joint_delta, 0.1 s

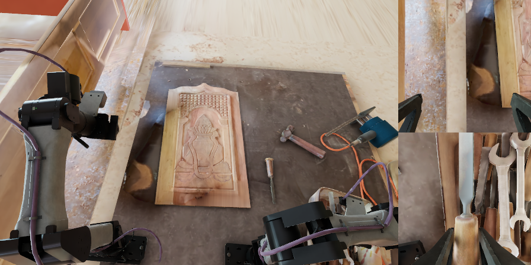R joints -78 79 60 -67 -14 -64, 86 -456 135, 25 -2 -97, -24 -97 -4, 25. L joints 12 75 91 -79 5 10, 276 274 307, 47 0 -88, 0 -100 0, 90. Camera -90 -30 874, 55 2 -83, 7 -100 3

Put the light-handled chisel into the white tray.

R454499451563472422475
